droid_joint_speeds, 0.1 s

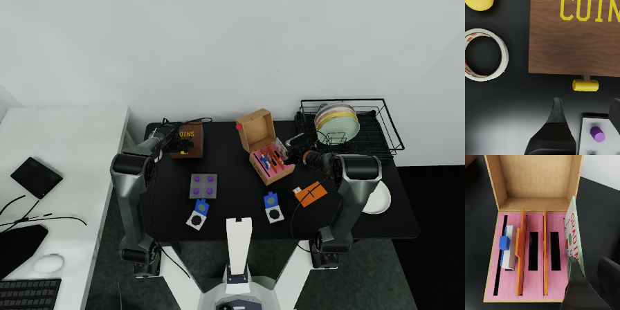R joints -2 106 -39 -57 -24 33, 394 -249 136, 63 31 -72, 44 -90 0, 21. L joints -11 119 -77 4 38 -17, 435 222 123, 24 -1 -97, 0 -100 0, 51. Camera -167 10 1078, 51 -2 -86, -5 -100 -1

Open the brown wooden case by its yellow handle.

[0.00, 0.00, 0.00, 0.00, 0.00, 0.00, 0.78, -0.04, 0.08, -0.04, 0.03, -0.04, -0.05, 0.50]
